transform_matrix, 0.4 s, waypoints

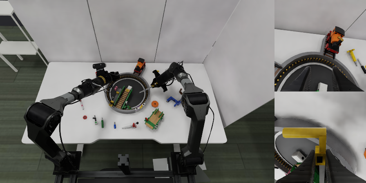R 445 -159 83, 8 46 -88, -81 -49 -33, 13. L 451 83 188, 75 -41 -52, -19 -88 43, 28. Camera -106 -36 939, 51 -2 -86, 1 -100 3
right matrix: 0.586 -0.806 0.084 0.445 -0.740 -0.489 0.462 -0.159 -0.331 -0.333 -0.883 0.083; gripper: 0.013
left matrix: 0.632 -0.186 0.752 0.451 0.225 -0.885 -0.408 0.083 0.741 0.427 -0.517 0.188; gripper: 0.028

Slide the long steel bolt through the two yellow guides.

right matrix: 0.777 -0.615 0.130 0.463 -0.555 -0.574 0.602 -0.104 -0.296 -0.540 -0.788 0.101; gripper: 0.000
left matrix: 0.666 -0.253 0.702 0.483 0.364 -0.710 -0.602 0.010 0.651 0.657 -0.381 0.142; gripper: 0.027
